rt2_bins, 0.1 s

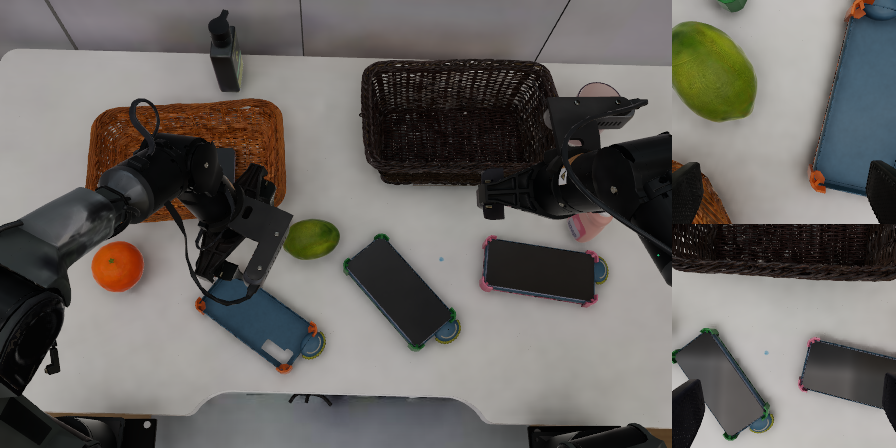R 296 -227 237, 31 13 -94, 12 -99 -9, 99. L 272 113 104, -7 -23 -97, -93 37 -2, 91. Camera 3 1 907, 35 0 -94, 2 -100 1

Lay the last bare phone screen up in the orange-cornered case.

0 128 128 128 128 128 128 0 134 133 130 129 127 132 19
